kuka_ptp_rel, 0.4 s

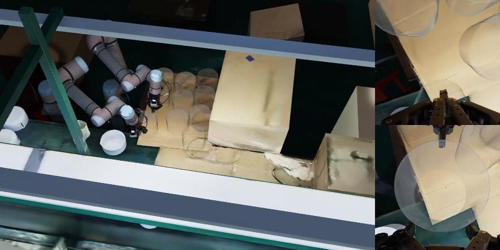R joints 138 -50 57 -94 -75 79, 355 457 181, -23 12 -97, 51 86 -1, 88. L joints 136 -105 125 -113 -104 77, 210 546 197, 22 -12 -97, 51 86 1, 0. Camera 1832 776 2299, -58 0 -81, 1 100 0

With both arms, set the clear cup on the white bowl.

R: PTP_REL {A1 -6.44, A2 -7.46, A3 9.87, A4 -0.72, A5 -0.55, A6 -6.63}
R: GRIP(87.2)
L: PTP_REL {A1 -16.39, A2 -9.80, A3 4.63, A4 1.50, A5 1.99, A6 -16.69}
